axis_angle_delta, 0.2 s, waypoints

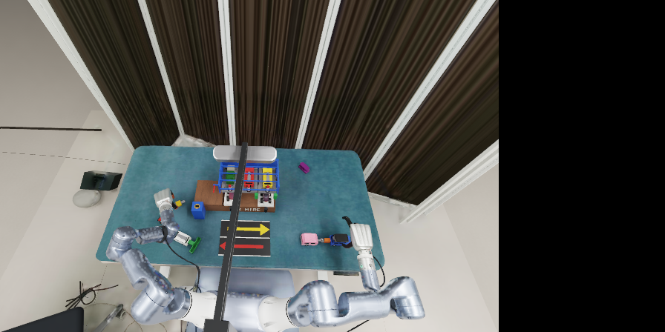R 337 -432 168, 39 55 -73, 88 1 48, 105, tips -29 68 130, -36 160 133, -34 77 77, -48 82 64, -65 80 58. L 493 380 54, 20 -29 -94, 87 49 4, 52, tips -4 91 125, 11 132 148, 13 82 72, 32 78 72, 49 80 66. Camera -93 -35 1273, 56 3 -82, 5 -100 0

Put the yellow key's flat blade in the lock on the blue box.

left position: 0.5 -0.4 -0.8; rotation: -0.40 0.80 0.46 1.2; gripper: 5.0
